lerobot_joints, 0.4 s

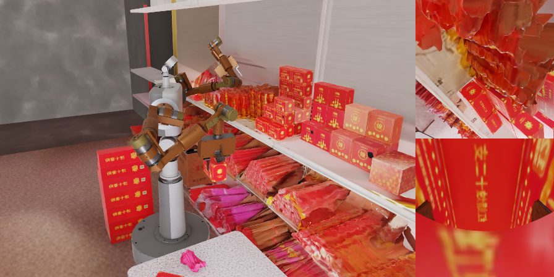R joints 77 -18 -45 -114 108 116 107, 303 -588 540, -5 16 -99, -94 -35 -1, 56. L joints -25 108 -120 -117 103 147 -9, 449 426 761, 64 0 -77, 77 -1 64, 84. Base. Camera 296 -1838 1127, -2 94 -34, 100 2 0
{"right_j1.pos": 76.5, "right_j2.pos": -17.8, "right_j3.pos": -45.0, "right_j4.pos": -113.9, "right_j5.pos": 108.3, "right_j6.pos": 115.6, "right_j7.pos": 107.0, "right_grip.pos": 67, "left_j1.pos": -24.9, "left_j2.pos": 107.7, "left_j3.pos": -119.5, "left_j4.pos": -117.5, "left_j5.pos": 103.0, "left_j6.pos": 147.1, "left_j7.pos": -9.3, "left_grip.pos": 100, "forward.pos": 0.0, "left.pos": 0.0, "turn_left.pos": 0.0}

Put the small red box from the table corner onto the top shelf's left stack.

{"right_j1.pos": 76.5, "right_j2.pos": -17.8, "right_j3.pos": -45.0, "right_j4.pos": -113.9, "right_j5.pos": 108.3, "right_j6.pos": 115.6, "right_j7.pos": 107.0, "right_grip.pos": 49, "left_j1.pos": -24.9, "left_j2.pos": 107.7, "left_j3.pos": -119.5, "left_j4.pos": -117.5, "left_j5.pos": 103.0, "left_j6.pos": 147.1, "left_j7.pos": -9.3, "left_grip.pos": 100, "forward.pos": 2.3, "left.pos": 20.1, "turn_left.pos": 1.7}
